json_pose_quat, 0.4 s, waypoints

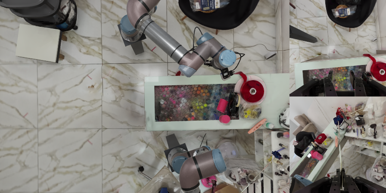R 252 -739 299, 47 53 -71, 27 -85 -45, 6. L 366 44 402, 0 0 -100, 91 -42 0, 43. Camera 0 10 1981, -4 0 -100, 94 -35 -4
{"right": {"position": [0.252, -0.739, 0.299], "rotation": [0.264, -0.922, -0.070, -0.275], "gripper": 0.006}, "left": {"position": [0.366, 0.044, 0.402], "rotation": [0.001, 0.842, 0.540, 0.000], "gripper": 0.043}}

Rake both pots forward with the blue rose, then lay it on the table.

{"right": {"position": [0.228, -0.762, 0.223], "rotation": [0.287, -0.916, -0.006, -0.281], "gripper": 0.000}, "left": {"gripper": 0.044}}
